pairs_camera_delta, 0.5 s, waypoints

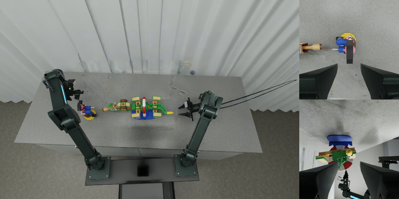R 218 84 1107, -90 22 37, 2 88 -47, 44. L -486 0 990, 1 46 89, -100 4 -1, 47. Camera 1137, -1 -46 -89

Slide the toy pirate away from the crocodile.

done
